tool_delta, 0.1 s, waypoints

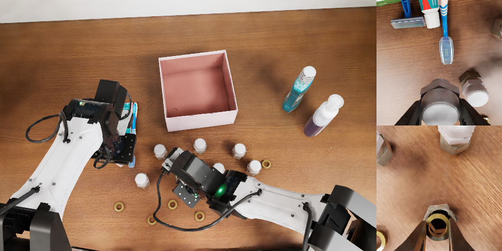R -29 856 197, -38 87 32, 63 -1 78, 19. L -185 793 237, 0 100 -1, 100 0 -10, 31. Camera 894, -2 93 37, 100 2 0

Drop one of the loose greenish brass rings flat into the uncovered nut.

R504503500500501501487 L500500500500500500488
